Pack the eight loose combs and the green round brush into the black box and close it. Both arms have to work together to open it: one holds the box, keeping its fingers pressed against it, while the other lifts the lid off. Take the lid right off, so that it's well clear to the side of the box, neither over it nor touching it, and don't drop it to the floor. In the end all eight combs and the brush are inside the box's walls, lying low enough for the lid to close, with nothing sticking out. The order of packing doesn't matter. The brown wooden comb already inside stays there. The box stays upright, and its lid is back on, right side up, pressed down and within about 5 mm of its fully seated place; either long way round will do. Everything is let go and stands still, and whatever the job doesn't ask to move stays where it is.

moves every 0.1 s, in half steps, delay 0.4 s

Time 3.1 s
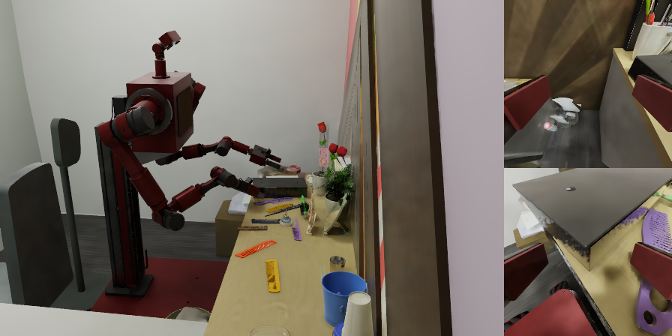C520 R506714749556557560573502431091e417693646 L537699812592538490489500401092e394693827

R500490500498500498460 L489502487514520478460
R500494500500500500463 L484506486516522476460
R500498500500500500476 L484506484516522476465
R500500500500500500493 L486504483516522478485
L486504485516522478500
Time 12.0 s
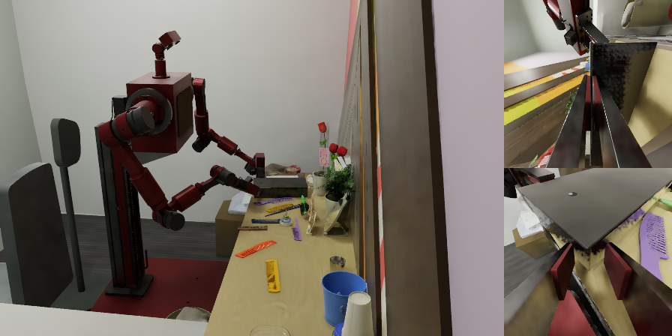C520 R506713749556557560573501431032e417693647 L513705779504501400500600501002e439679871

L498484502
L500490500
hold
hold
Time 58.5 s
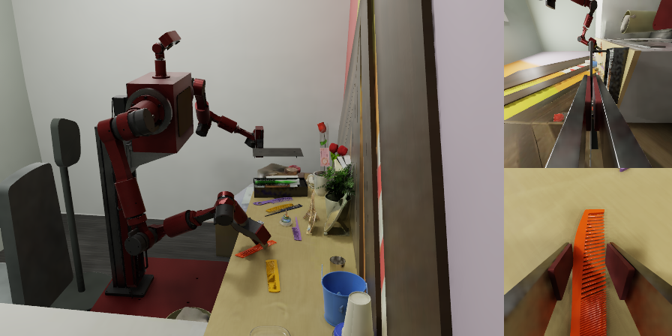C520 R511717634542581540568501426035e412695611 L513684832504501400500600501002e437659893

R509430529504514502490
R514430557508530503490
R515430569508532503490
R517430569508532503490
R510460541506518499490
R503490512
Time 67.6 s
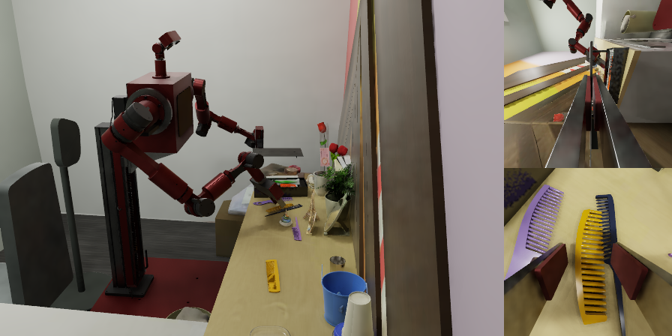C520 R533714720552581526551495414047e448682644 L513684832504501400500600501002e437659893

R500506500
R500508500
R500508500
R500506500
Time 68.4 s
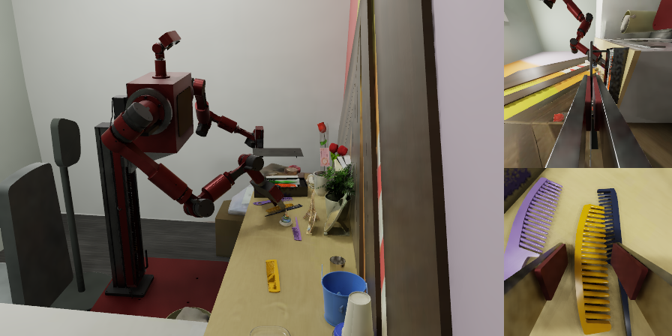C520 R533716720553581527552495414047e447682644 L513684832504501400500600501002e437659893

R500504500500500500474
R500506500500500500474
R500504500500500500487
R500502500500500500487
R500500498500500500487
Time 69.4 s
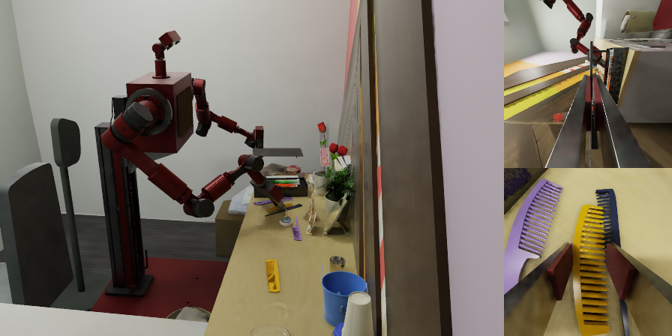C520 R533716720553580527552494415035e448682644 L513684832504501400500600501002e437659893

hold
hold
hold
R509494509502504500490e503494512
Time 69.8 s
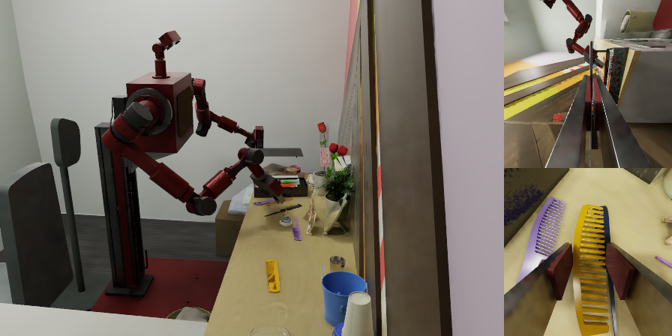C520 R533709720553581526552494415035e450680645 L513684832504501400500600501002e437659893

R525482532508518501490e511480543
R541468564515532504490e515460583
R542458594519538504490e514442611
R527452618519540504490e505426626
R501454629517536506490e496416629
R478456631517530504490e482416619
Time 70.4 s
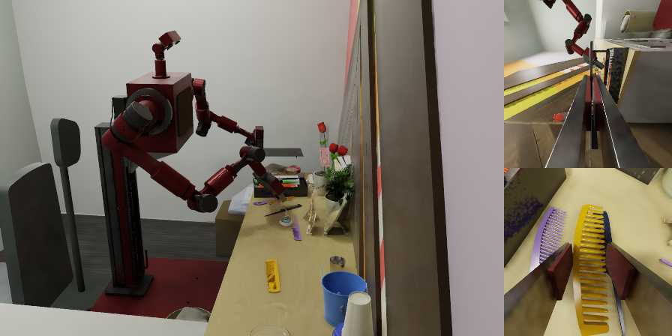C520 R537708724554581524543499410035e451677651 L513684832504501400500600501002e437659893

R460464621513524505490e472424601
R456474595506514503490e474438577
R466484560504506500490e481464544
R486492524e492488515
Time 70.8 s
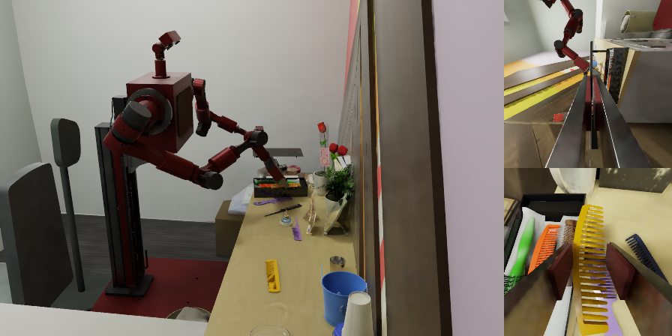C520 R540699748557580519514513402035e451662676 L513684832504501400500600501002e437659893

R498498504
hold
hold
hold
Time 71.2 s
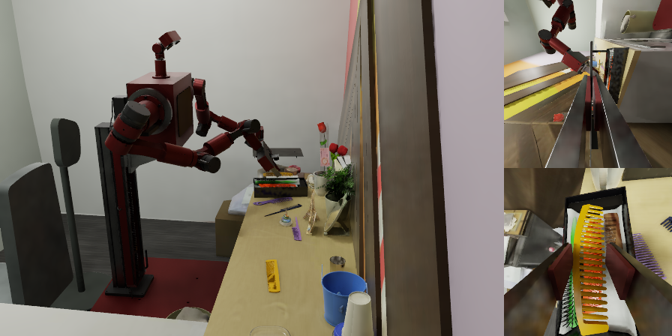C520 R533695765557580517504519402035e447651691 L513684832504501400500600501002e437659893

R500524500e498502500
R500570500e494512497
R500578498e493512495
R500538498e498504498
R500508498
hold
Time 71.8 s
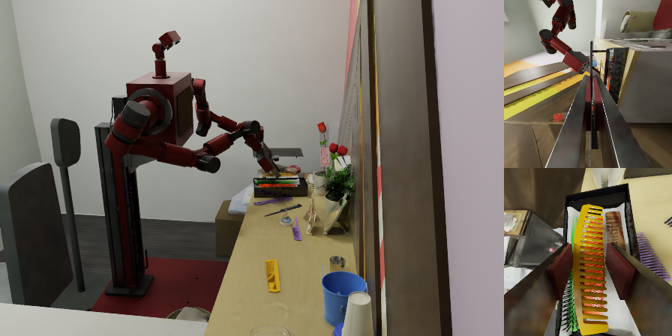C520 R533699766558580518504519402035e446652691 L513684832504501400500600501002e437659893

hold
hold
hold
R500500500500500500514
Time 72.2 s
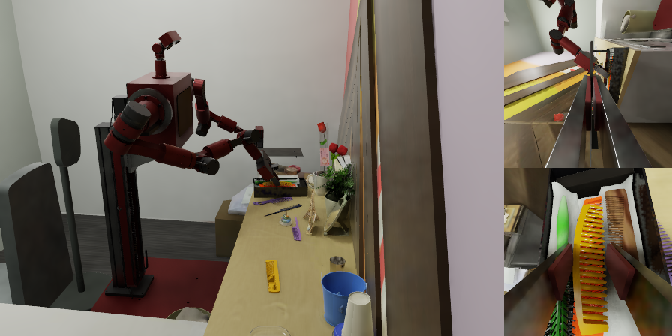C520 R533707765557580517503519402035e445653690 L513684832504501400500600501002e437659893

R500500500500500500506
hold
hold
hold
hold
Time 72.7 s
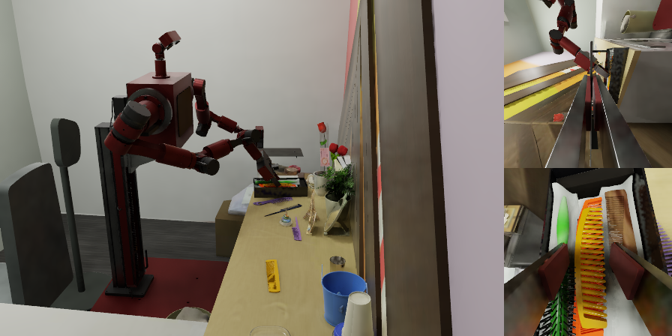C520 R533707765557580517503519402043e445653690 L513684832504501400500600501002e437659893

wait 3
R500468500
R500436500
R497430472492486499500
R496432442486472497500
R500464460494486499500
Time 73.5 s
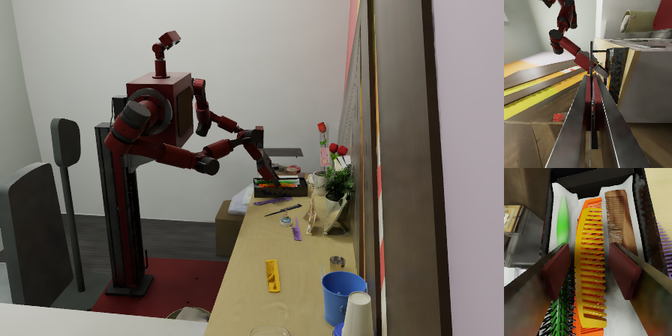C520 R533705765557580517503519402041e446654690 L513684832504501400500600501002e437659893

R501496490
hold
hold
hold
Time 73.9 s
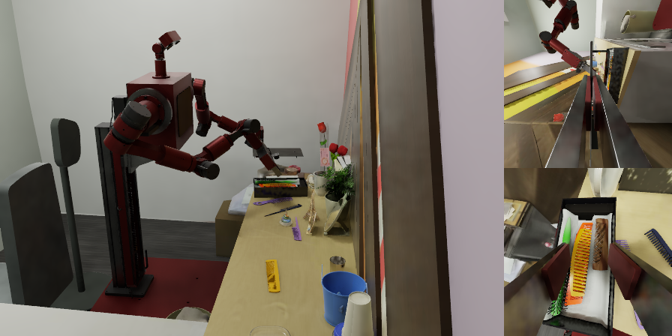C520 R533691758556580519515513402041e446656687 L513684832504501400500600501002e437659893

R503508476496494500500e506518479
R506528425488478497500e515556430
R496546390481464496500e515582392
R486546409484470498500e506566409
R490524461494490499500e500528460
R497506492
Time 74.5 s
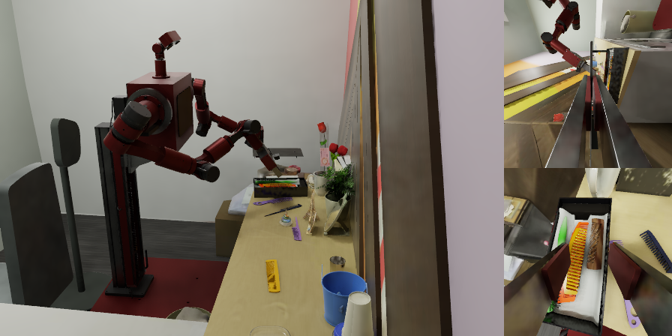C520 R533692754556581520520510403041e447660682 L513684832504501400500600501002e437659893

hold
hold
hold
R504530502e494506497
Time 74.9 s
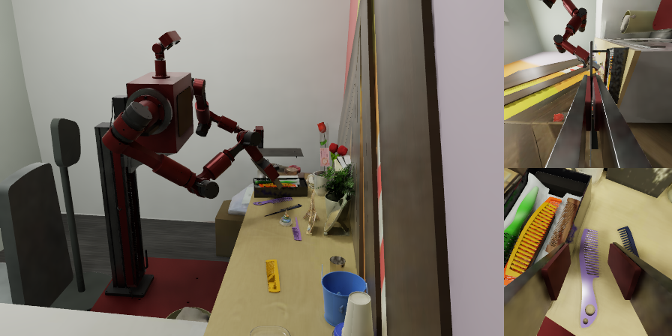C520 R532699739554582521535501407041e448671668 L513684832504501400500600501002e437659893

R506590501e479520490
R502600498e474524487
R498550496e487512493
R500510498
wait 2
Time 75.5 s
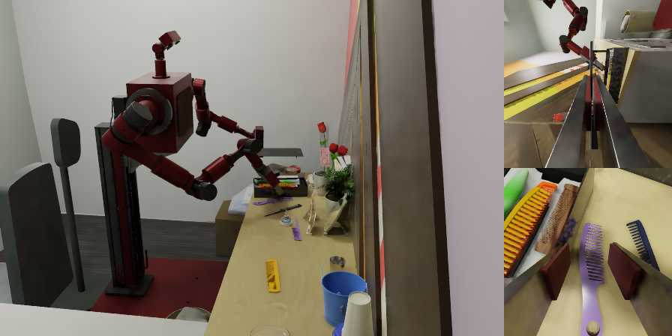C520 R532710740554581522536501407041e446673667 L513684832504501400500600501002e437659893

hold
R500502500500498500510
R500504500500498500510
R500504498
R500504500
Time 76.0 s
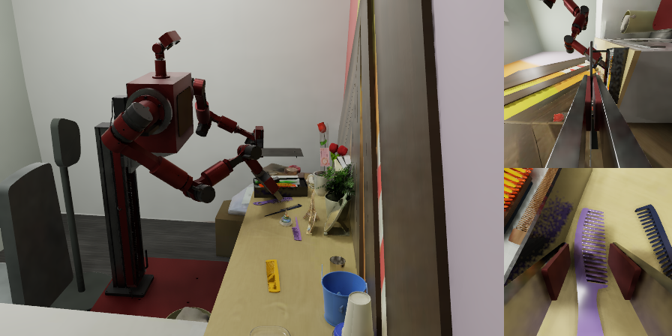C520 R532714739554582521536501407041e445675666 L513684832504501400500600501002e437659893

R500506500
R500508500
R500506500
R500506500
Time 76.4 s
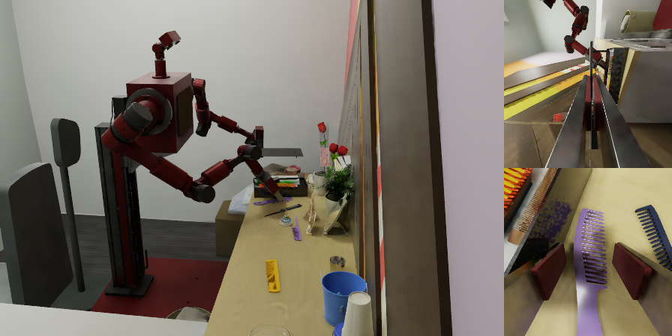C520 R532714739554581522536501407051e445675666 L513684832504501400500600501002e437659893

R500508500
R500508500
R500506500
R500506500
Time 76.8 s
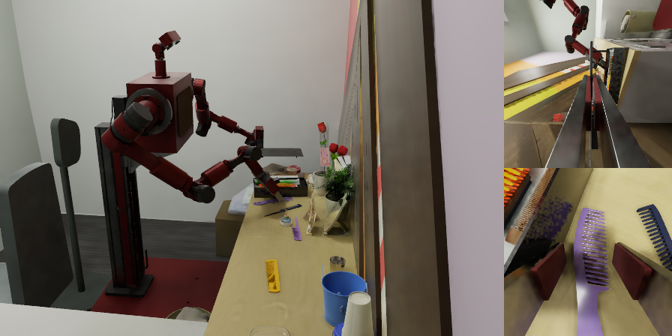C520 R533715740554581522536501407051e445675665 L513684832504501400500600501002e437659893

R500508500
R500508498
R500500500
R500500500
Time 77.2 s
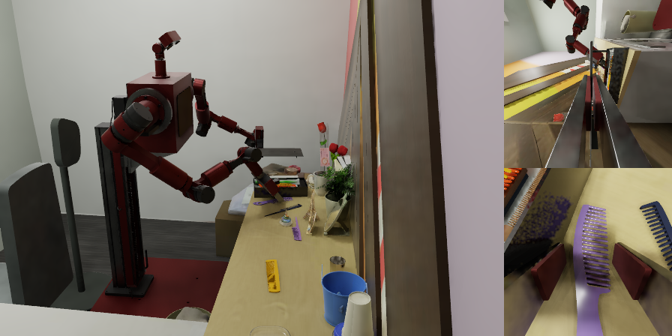C520 R533716740554581522536501407051e444675665 L513684832504501400500600501002e437659893

hold
hold
R500502500500500500474
R500504500500500500474
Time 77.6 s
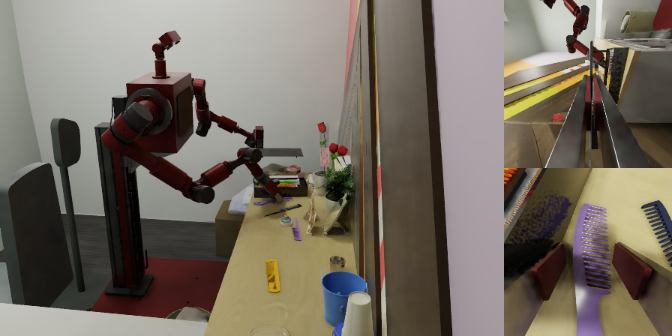C520 R533717740554581522536501407051e444675665 L513684832504501400500600501002e437659893

R500504498500500500486
R500502498500500500486
R498502500500500500486
hold
R500472498
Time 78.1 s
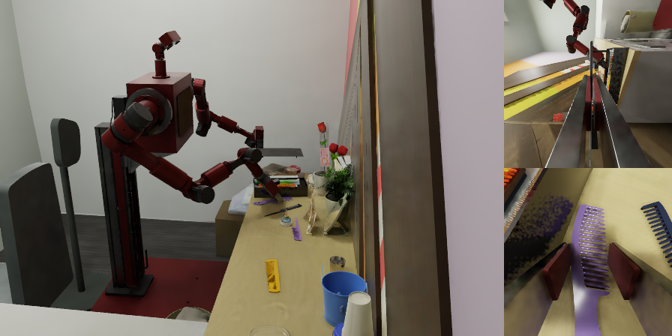C520 R533717740555581522536501407040e444675665 L513684832504501400500600501002e437659893

R500440500
R502430500
R500430502
R500462500
R500490500
hold
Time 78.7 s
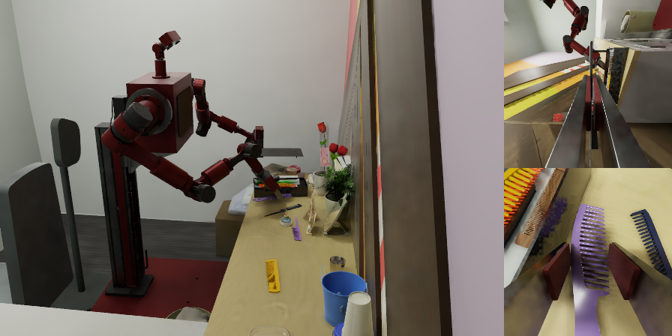C520 R532710739554581521536501407040e445674666 L513684832504501400500600501002e437659893

hold
hold
R509498505502504500490e503492508
R530488517508516501490e505476530
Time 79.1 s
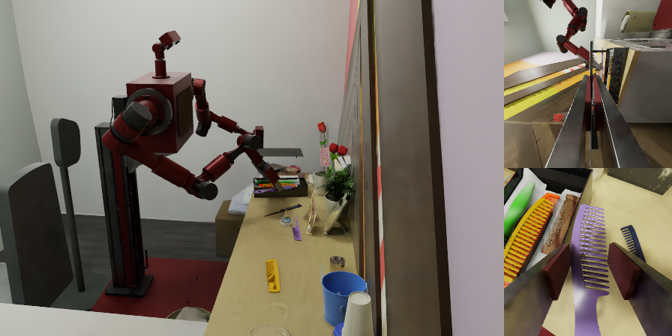C520 R533702740555581522536501407040e447672668 L513684832504501400500600501002e437659893

R550480533514526501490e508456555
R552478551516532502490e506438572
R535482569517532504490e500428580
R509486584517524504490e492426577
R487492588514516503490e487434566
R476496577510510503490e485446552
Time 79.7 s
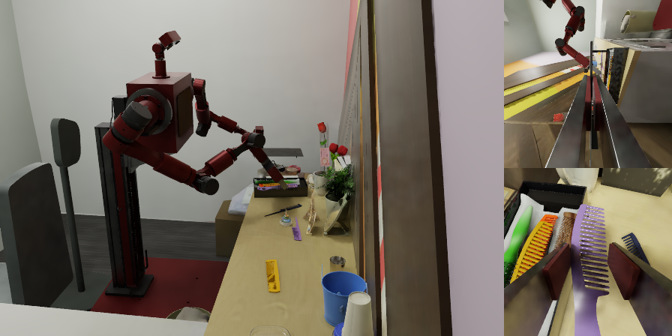C520 R540701744557580519521509403040e448666675 L513684832504501400500600501002e437659893

R477498553506504501490e489466531
R490498521e497488510
hold
hold
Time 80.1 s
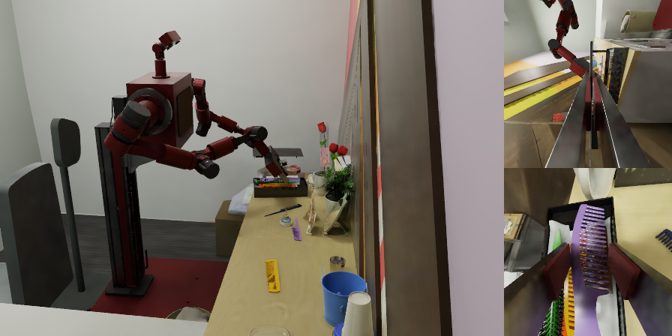C520 R541699760558580519503520402040e447652690 L513684832504501400500600501002e437659893

hold
hold
R500514500e502500500
R500538500e502502498
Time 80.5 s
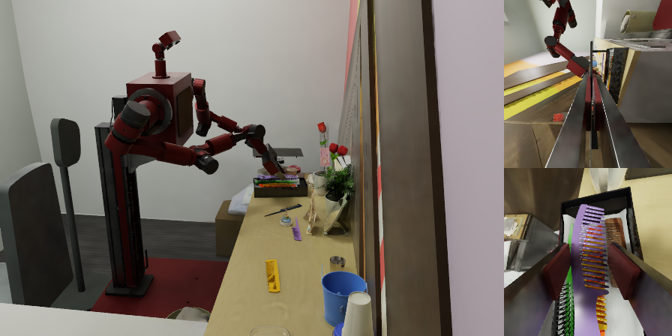C520 R539699765558579520502522403040e446648693 L513684832504501400500600501002e437659893

R500542500e504502496
R500522500e504500498
hold
hold
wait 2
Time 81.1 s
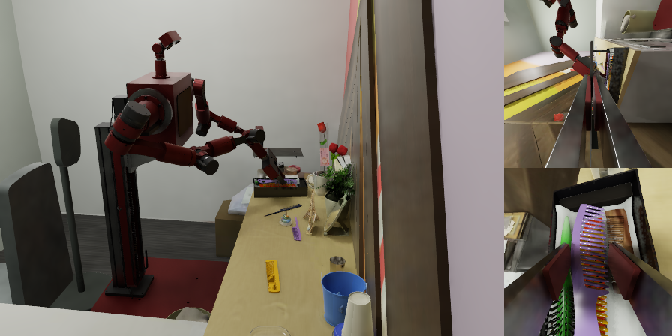C520 R539704765558579520502522403040e446649692 L513684832504501400500600501002e437659893

R500500500500500500514
R500500500500500500506
hold
hold
hold
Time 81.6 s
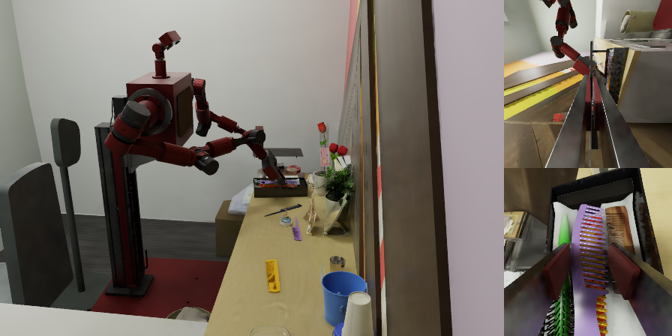C520 R539705765557580519502522403044e446649692 L513684832504501400500600501002e437659893

hold
hold
hold
hold
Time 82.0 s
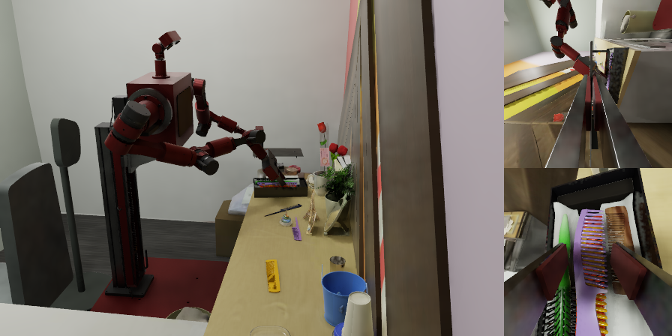C520 R539705765557579520502522403046e446649692 L513684832504501400500600501002e437659893

R500472498
R500444500
R497434470
R492432441
R491438431
R493436432
R496464462
R499494492
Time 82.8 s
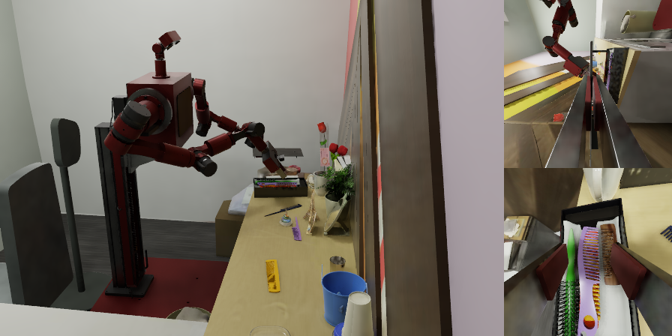C520 R539693761558579520503522403046e444651692 L513684832504501400500600501002e437659893

hold
hold
R513512466498508504500e505504493
R547538372499534508500e515520470
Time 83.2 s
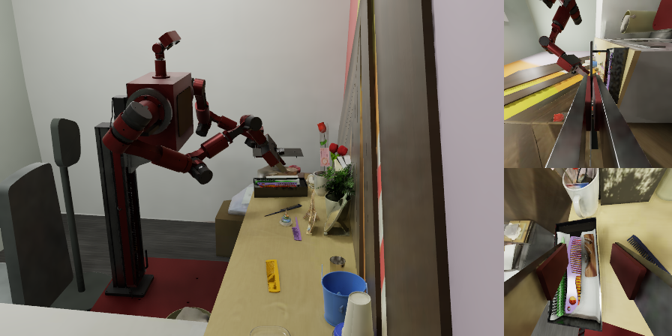C520 R538682750558579520502523403046e441656690 L513684832504501400500600501002e437659893

R576572249497566512500e524542439
R570598139494590519500e529558414
R532562269495556511500e518536444
R498562235491564509500e513540434
R492546294495552509500e509528451
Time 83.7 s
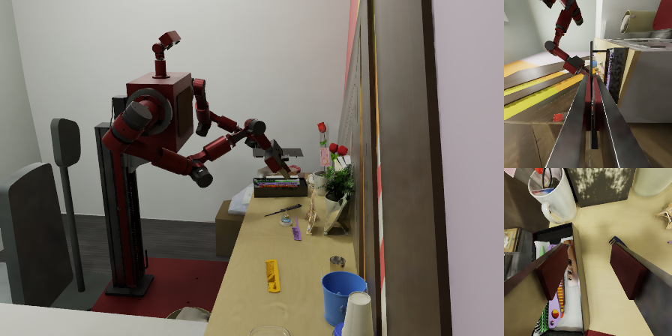C520 R542686739557581513491522403046e443658687 L513684832504501400500600501002e437659893

R459552223489568509500e511536428
R462534297493552507500e504526447
R423534247487566509500e504532427
R365530170483592508500e498542406
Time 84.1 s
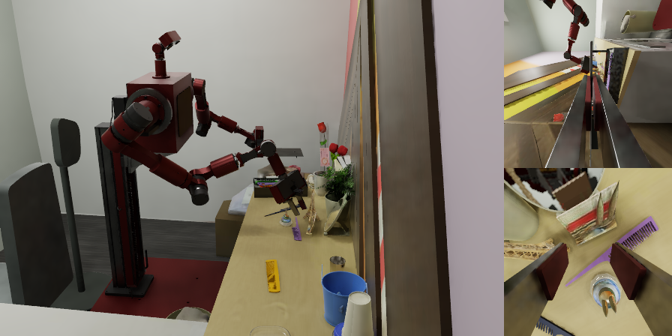C520 R550704671545586478435514425046e447668671 L513684832504501400500600501002e437659893

R408516295486554505500e495528438
R421504366490540503500e495518456
R421500376490540503500e496516458
R459500436494518503500e498508478
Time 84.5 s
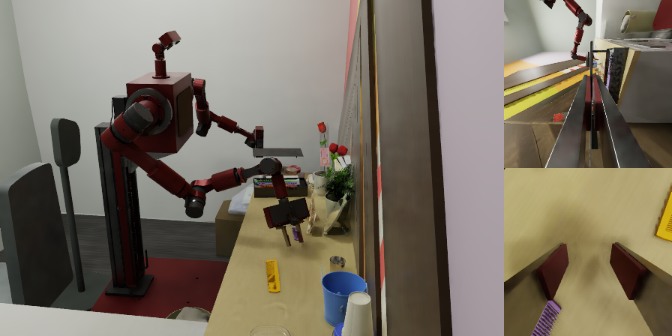C520 R536712615521586453406505467046e448674658 L513684832504501400500600501002e437659893

R493500491
hold
hold
hold
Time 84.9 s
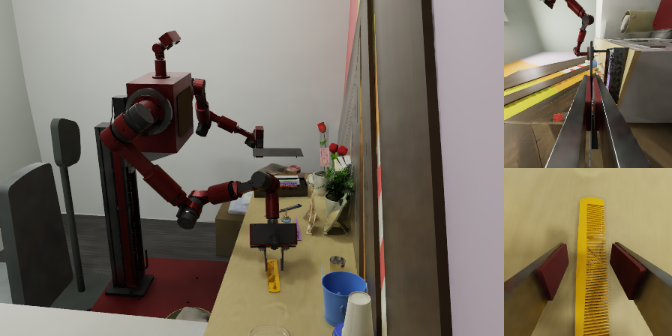C520 R519713584502582442400501498046e448679646 L513684832504501400500600501002e437659893

R500504500500500500511
R500506500500500500511
hold
R500504500
R498506500
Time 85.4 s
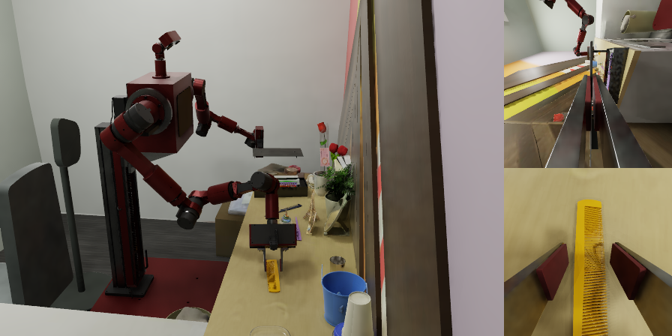C520 R518713583502582442400501498050e448679646 L513684832504501400500600501002e437659893

hold
R500504500
R500504500
hold
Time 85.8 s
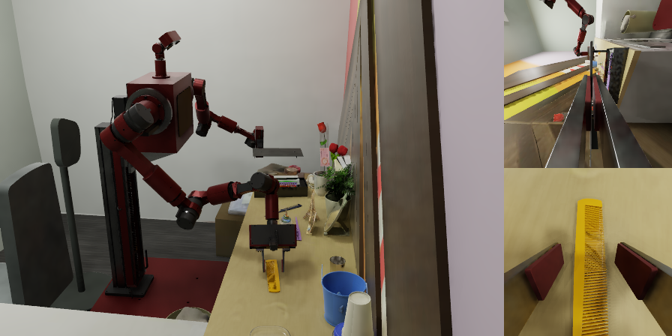C520 R518714583502582442400501498057e447679646 L513684832504501400500600501002e437659893

R500504500
R500506500
R500506500
R500506500
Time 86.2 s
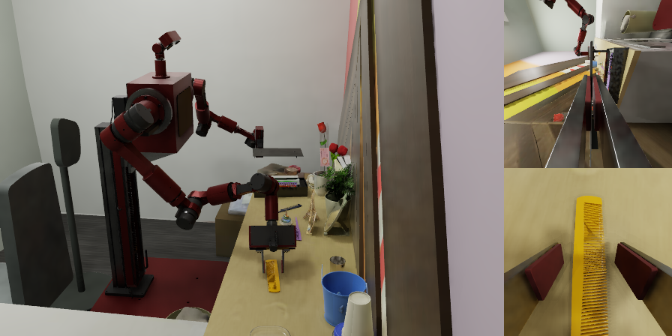C520 R518715583502582442400501498057e447680646 L513684832504501400500600501002e437659893

R500506500
R500506500
R500506500
R500506500
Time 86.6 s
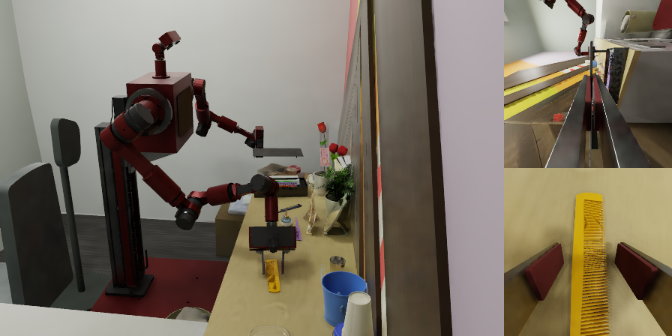C520 R518716584502582442400501498057e446680646 L513684832504501400500600501002e437659893

R500506500
R500500500
R500500500
R500500500
